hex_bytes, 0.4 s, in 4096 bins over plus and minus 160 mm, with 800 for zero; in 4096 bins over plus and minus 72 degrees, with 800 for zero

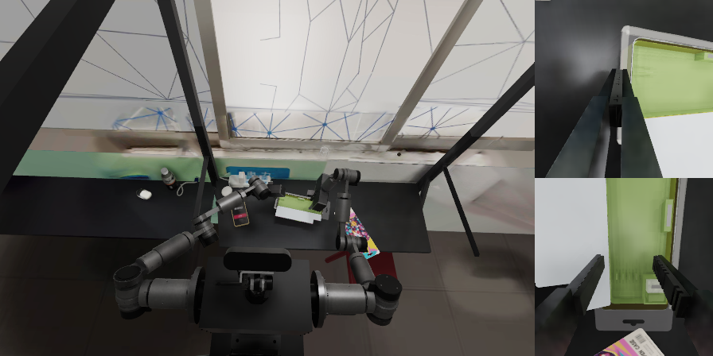R 252 1266 625, -20 98 5, 23 0 97, 43. L 77 1304 679, 35 91 23, 93 -32 -17, 0. Camera 1361, 2 85 52, 100 -3 0

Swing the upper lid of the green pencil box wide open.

7E581A8208008008008B180F81C7E97FD809802FFF
